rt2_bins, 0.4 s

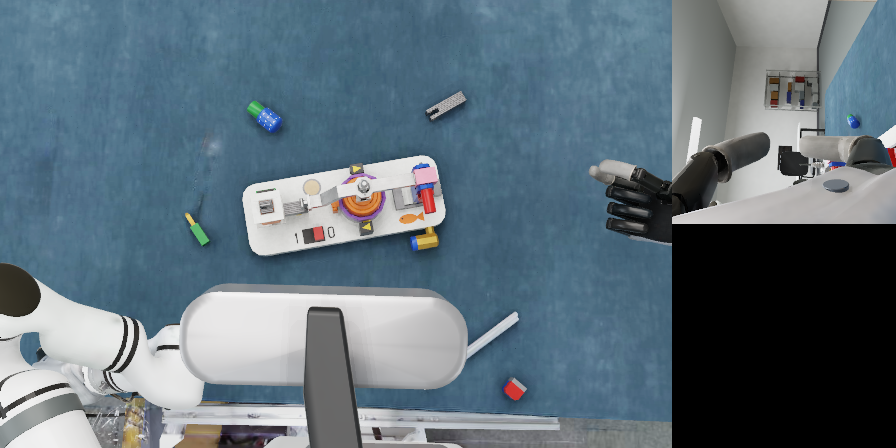R 417 -305 217, 62 78 5, 5 2 -100, 20, tips -1 95 122, -16 114 150, -14 79 81, -30 80 71, -46 83 61. L 207 414 99, 77 25 -59, -51 79 -34, 44, tips 1 86 130, 20 126 149, 18 80 82, 34 81 71, 54 79 71. Camera 199 41 1120, 15 0 -99, 1 -100 0

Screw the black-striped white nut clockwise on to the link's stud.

0 128 129 128 128 128 128 189 128 128 128 128 128 128 128 128 128 128 128 128 128 128 128 104 122 114 149 155 124 121 128 128 128 128 128 128 128 128 128 128 128 128 128 128 128
